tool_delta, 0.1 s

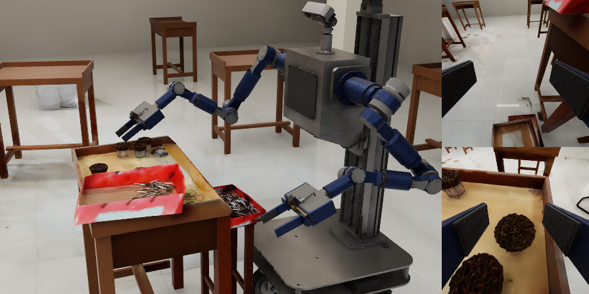R -397 669 1971, -73 53 -43, -50 1 86, 64. L 151 731 1340, -87 37 -33, -34 4 94, 86. Camera 759, 0 34 94, 100 0 0

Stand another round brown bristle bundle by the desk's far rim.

R489502508500500499499 L500500500500500500500
